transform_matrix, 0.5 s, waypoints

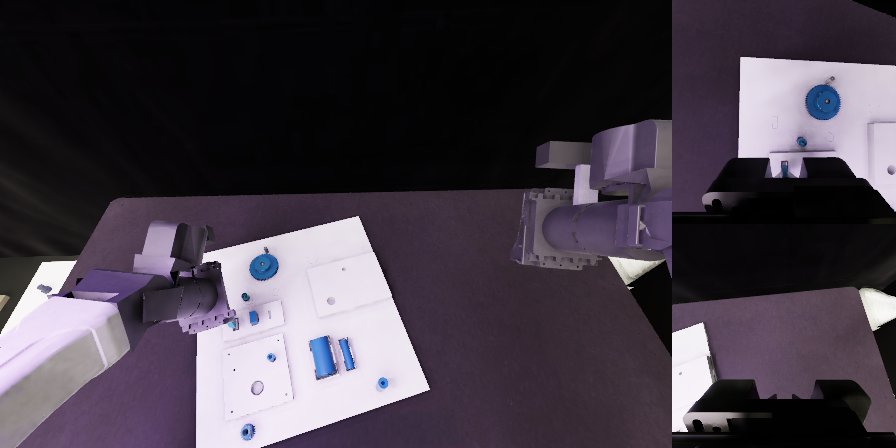R 362 -315 169, 56 -11 -82, -18 -98 1, 21. L 339 178 51, 38 -1 -92, 21 -97 10, 6. Camera 166 -20 565, 58 -2 -81, -7 -100 -3
right matrix: 0.807 -0.181 0.562 0.362 -0.145 -0.984 -0.108 -0.315 0.572 0.005 -0.820 0.169; gripper: 0.021
left matrix: 0.899 0.211 0.385 0.339 0.233 -0.972 -0.010 0.178 0.372 0.099 -0.923 0.051; gripper: 0.006

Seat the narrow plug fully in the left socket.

right matrix: 0.807 -0.181 0.562 0.362 -0.145 -0.984 -0.108 -0.314 0.573 0.005 -0.820 0.169
left matrix: 0.904 0.206 0.374 0.337 0.229 -0.973 -0.017 0.178 0.361 0.101 -0.927 0.041; gripper: 0.000
